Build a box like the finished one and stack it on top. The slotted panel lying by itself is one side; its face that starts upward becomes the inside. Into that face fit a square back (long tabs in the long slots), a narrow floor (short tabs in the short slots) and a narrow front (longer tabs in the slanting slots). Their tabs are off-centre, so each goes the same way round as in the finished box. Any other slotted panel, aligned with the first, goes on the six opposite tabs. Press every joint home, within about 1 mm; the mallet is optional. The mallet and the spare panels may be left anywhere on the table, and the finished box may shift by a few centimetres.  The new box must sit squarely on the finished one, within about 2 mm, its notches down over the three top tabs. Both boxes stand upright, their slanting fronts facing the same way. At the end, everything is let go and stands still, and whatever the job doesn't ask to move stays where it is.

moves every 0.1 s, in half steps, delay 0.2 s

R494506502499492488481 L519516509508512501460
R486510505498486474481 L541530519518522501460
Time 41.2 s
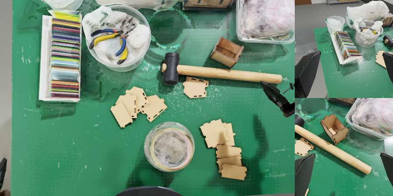C581 R564653288461564566589507545082e580642226 L429629248531526592595497469082e434636172

R473518510497472452489 L575560540528540504473
R463526513497464438500 L599584551532552506492
R461536511495460427500 L614596562527562512500
R461544509495460425500 L622600565521566518500
R466548506496462423500 L625598567508568529500
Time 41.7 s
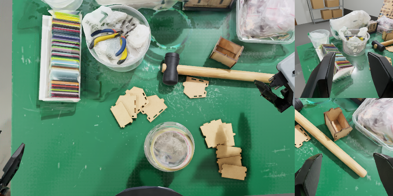C581 R558655290469574559578484560064e580637228 L441637255552506585585506447042e430650177

R470548504496462421500 L624596565501568538500
R474548500494462421500 L614590556490560551500
R476546498494462423500 L607582550486552561500
R480542499493458425500 L588572534483532573500
R482538497493456427500 L567568523484516579500
